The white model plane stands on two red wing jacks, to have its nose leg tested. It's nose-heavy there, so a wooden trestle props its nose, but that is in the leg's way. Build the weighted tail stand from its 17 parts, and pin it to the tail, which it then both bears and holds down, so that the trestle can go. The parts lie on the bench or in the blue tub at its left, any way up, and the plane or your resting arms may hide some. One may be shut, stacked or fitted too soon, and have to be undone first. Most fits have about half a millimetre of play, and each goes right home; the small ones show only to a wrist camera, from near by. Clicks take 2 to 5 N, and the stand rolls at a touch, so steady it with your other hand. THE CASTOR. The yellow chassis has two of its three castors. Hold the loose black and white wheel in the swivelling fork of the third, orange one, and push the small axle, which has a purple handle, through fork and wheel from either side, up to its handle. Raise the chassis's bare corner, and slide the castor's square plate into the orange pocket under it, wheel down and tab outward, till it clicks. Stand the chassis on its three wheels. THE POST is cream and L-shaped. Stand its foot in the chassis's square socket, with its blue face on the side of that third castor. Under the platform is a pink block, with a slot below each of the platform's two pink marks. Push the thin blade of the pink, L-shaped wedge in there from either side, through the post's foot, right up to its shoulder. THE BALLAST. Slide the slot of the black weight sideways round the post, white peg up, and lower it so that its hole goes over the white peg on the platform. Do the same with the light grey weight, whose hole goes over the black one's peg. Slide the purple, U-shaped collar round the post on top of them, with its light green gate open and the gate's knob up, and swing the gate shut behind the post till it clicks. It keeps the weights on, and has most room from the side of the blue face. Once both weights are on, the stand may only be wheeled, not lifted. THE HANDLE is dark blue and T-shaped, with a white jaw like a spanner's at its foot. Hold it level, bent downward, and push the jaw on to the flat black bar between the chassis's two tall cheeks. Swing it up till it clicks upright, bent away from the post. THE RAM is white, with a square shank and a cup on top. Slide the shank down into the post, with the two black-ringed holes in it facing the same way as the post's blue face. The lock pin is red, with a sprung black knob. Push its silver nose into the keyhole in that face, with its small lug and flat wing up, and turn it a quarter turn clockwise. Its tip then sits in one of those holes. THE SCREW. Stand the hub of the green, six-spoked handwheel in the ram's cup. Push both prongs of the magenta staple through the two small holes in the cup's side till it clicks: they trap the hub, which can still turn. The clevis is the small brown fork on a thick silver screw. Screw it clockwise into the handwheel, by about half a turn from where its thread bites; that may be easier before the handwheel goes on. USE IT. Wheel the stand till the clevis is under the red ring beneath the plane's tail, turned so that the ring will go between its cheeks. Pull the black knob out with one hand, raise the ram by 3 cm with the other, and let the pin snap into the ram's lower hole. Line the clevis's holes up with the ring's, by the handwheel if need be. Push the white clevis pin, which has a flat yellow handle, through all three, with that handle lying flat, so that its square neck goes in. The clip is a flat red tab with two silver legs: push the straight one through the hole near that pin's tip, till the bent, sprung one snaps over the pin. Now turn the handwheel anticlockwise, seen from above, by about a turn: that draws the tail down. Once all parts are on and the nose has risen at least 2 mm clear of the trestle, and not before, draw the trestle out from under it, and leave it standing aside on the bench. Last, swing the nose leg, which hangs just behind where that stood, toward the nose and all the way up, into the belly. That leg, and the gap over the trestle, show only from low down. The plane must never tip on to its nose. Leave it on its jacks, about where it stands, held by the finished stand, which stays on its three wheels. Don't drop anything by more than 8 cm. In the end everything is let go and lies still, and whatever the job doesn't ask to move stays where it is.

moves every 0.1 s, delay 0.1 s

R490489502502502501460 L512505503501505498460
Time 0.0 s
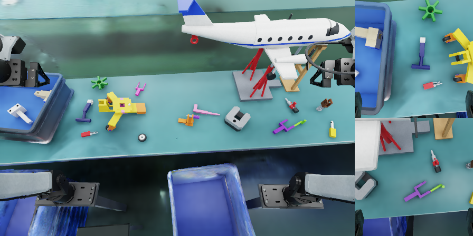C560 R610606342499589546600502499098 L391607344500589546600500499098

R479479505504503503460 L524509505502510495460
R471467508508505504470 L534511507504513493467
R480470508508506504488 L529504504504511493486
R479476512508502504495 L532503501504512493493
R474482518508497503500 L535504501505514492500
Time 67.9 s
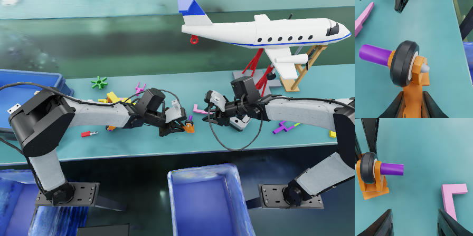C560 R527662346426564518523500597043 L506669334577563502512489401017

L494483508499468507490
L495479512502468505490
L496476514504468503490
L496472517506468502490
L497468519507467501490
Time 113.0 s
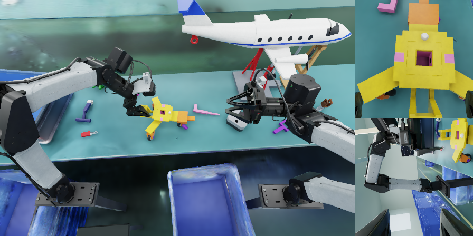C560 R538621331401512512511599492049 L473651353563577498497500400097

L480479525506491500500
L478481524505490501500
L473482525505488502500
L465483528504485502500
L473484522504488502500
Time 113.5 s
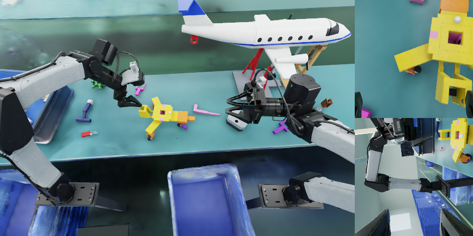C560 R538621331401512512511599492049 L462647362563577510510504401097

L473486520503488503500
L469487520502487503500
L461486523503484503500
L470485519503487503500
L470485516503488503460
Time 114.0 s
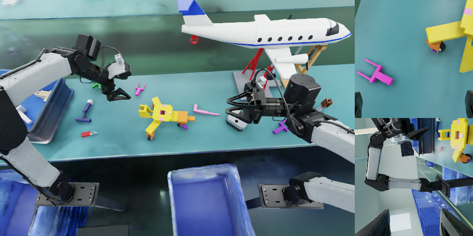C560 R538621331401512512511599492049 L449646370558579520526505404097

L466487515502487503460
L458487517502484503475
L468488514502487503493
L469490510501487503500
L464492509500486503500
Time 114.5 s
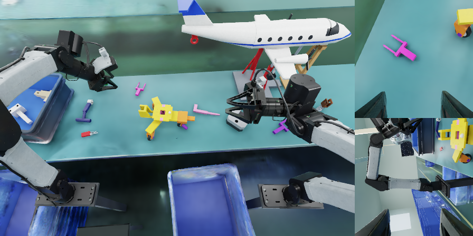C560 R538621331401512512511599492049 L436644375553579530540507409052

L455492510500484504500
L466493506500487504500
L467494504499488504500
L463495502499486503500
L454495503499484503500
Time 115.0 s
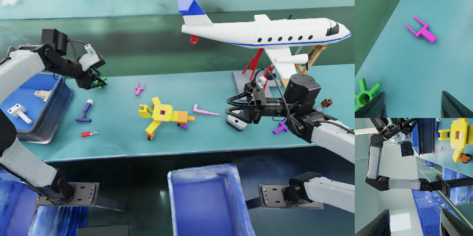C560 R538621331401512512511599492049 L422643377546581537553508416052

L465496501499487503500
L467498498498487503500
L464500496497486503500
L455500495496483504500
L465501495497487503500
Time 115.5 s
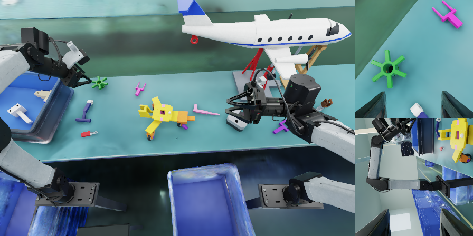C560 R538621331401512512511599492049 L407641379537582544567509426052

L466502494497487503500
L463501493497486503500
L455501492496483503500
L467501493496487503500
L467501492496487503500
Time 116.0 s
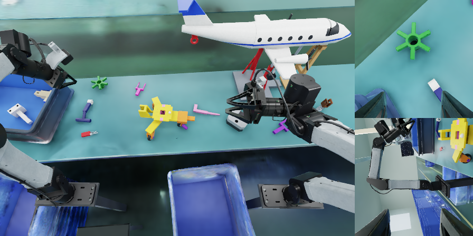C560 R538621331401512512511599492049 L392641377528583548578509438052

L464500492497486503500
L454500492497483503500
L466500493497486503500
L467501492496487502500
L463502491495486502500
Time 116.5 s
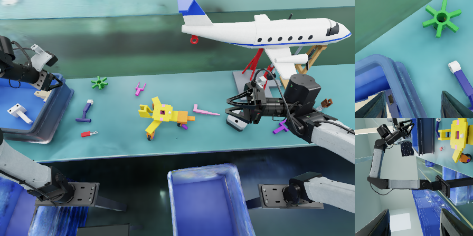C560 R538621331401512512511599492049 L378642375519585549587509451052

L455503491495483502500
L465501496496487503500
L468510497492488501500
L467521496488487500500
L465525495486487499500
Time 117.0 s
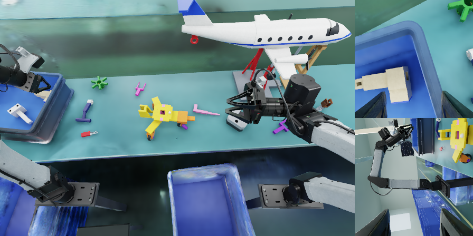C560 R538621331401512512511599492049 L366643371511588546593507464052

L473527494484489499500
L480524496485492499500
L485522498486494500500
L486519498488494500500
L488517500490495500500
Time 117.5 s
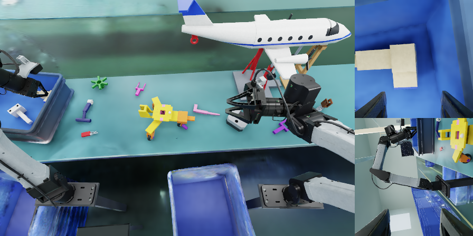C560 R538621331401512512511599492049 L359653368512595530596497472052

L490514501492496501500
L492514501492497501500
L493513501492497500500
L493513502492498500500
L494513502492498500500
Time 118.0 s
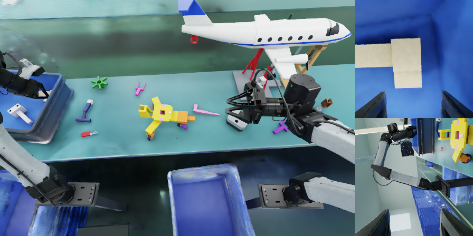C560 R538621331401512512511599492049 L358657368513597522596493474052

L494512502493498501500
L495509502495498502500
L495506502496498502500
L495505501496498502500
L495505501497498502500
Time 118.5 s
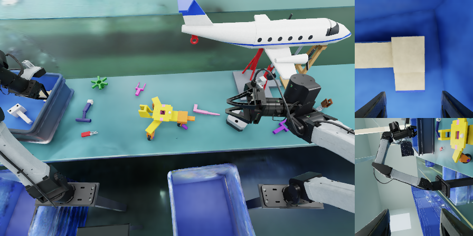C560 R538621331401512512511599492049 L357660368514597519596491475052

L496505501497498502500
L496506501496498501500
L496505501497499501500
L497503501
L499500500
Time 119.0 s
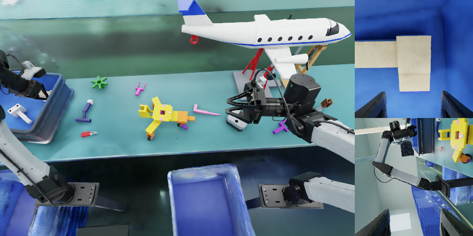C560 R538621331401512512511599492049 L356661368513598516597491477052

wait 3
L502505500
L503509500
L505514498
L506518498
L507520496
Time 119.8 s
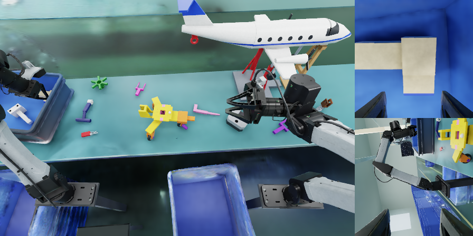C560 R538621331401512512511599492049 L355662369512598517597492477052

L507520497
L507521497497501498500
L507521497497501498500
L507518496
L507516496
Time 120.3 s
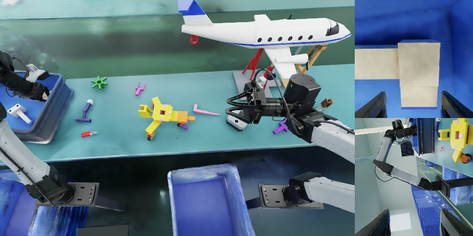C560 R538621331401512512511599492049 L356666369512598516597492477052

L507516496
L507517496
L507517494497500498500
L507516494497500498500
L506514494
